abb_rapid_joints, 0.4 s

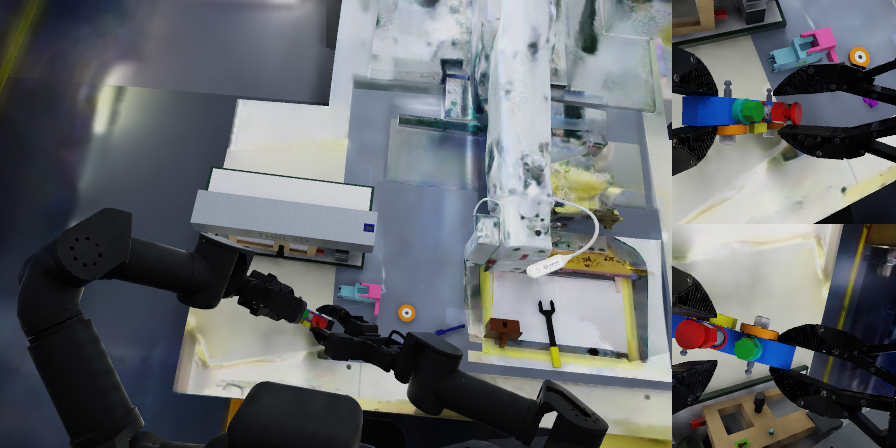R joints -29 -54 73 -127 -10 31 6, 333 6 139, 38 68 -63, 91 -15 39, 38. L joints -118 30 -148 -122 54 21 -9, 357 91 167, 8 -32 -95, -93 33 -19, 26. Camera 62 -41 1441, 37 2 -93, 9 -100 1
T_ROB_R: MoveAbsJ [-28.8,-53.5,73.1,-126.7,-10.3,30.6,6.0], vmax, fine, tool0;
T_ROB_R: g_MoveTo 38.2;
T_ROB_L: MoveAbsJ [-118.1,30.5,-148.2,-122.1,53.7,21.2,-8.9], vmax, fine, tool0;
T_ROB_L: g_MoveTo 25.9;

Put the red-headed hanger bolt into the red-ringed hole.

T_ROB_R: MoveAbsJ [-39.8,-55.4,88.7,-123.5,34.7,18.0,17.1], vmax, fine, tool0;
T_ROB_R: g_MoveTo 37.8;
T_ROB_L: g_MoveTo 0.0;
